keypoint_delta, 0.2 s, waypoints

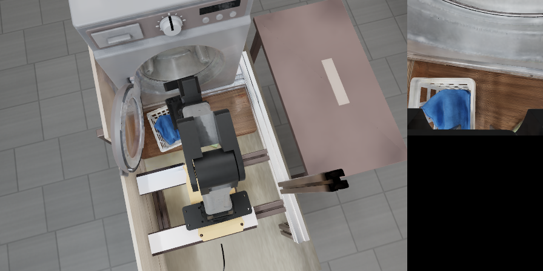R -78 881 252, -38 87 31, 88 25 40, 40. Camera 933, 0 97 23, 100 0 0

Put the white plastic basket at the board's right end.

R496501500498500500507501504
